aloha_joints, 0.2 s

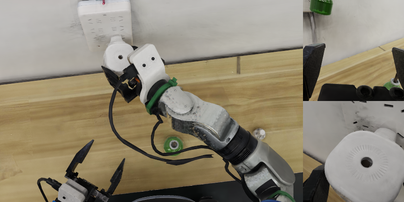R joints -55 -21 34 -1 59 36 -18, 374 58 239, 70 62 -36, 60 -78 -17, 61. L joints 6 52 -45 -3 -22 -48 12, 203 94 183, 83 -55 0, -55 -83 -1, 65. Camera 105 13 1043, 23 -1 -97, -6 -100 0
[0.098, 0.914, -0.790, -0.059, -0.383, -0.846, 0.215, 0.80, -0.960, -0.367, 0.600, -0.011, 1.025, 0.620, -0.314, 0.75]

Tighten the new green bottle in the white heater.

[0.098, 0.914, -0.790, -0.059, -0.383, -0.846, 0.215, 0.81, -0.960, -0.367, 0.601, -0.007, 1.016, 0.609, -0.343, 0.93]
